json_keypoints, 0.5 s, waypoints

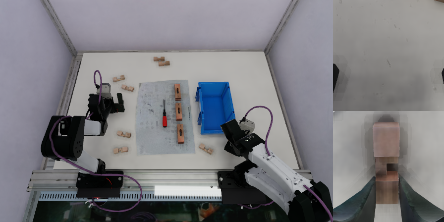R 138 -284 21, 43 -23 -87, -47 -88 0, 18. L 379 286 47, 92 -6 -38, -5 -100 4, 87. Camera -173 1 948, 48 2 -88, 1 -100 -2
{"right": {"points": [86.1, -257.0, 125.8, 147.1, -267.4, 21.1, 129.1, -301.4, 21.1]}, "left": {"points": [268.0, 293.3, 92.6, 375.9, 232.6, 48.8, 381.3, 339.3, 44.7]}}

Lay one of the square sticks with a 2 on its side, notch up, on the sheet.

{"right": {"points": [79.0, -252.8, 193.2, 140.2, -261.1, 89.9, 132.5, -279.4, 88.7]}, "left": {"points": [268.1, 293.3, 92.8, 376.0, 232.5, 49.1, 381.5, 339.1, 44.9]}}
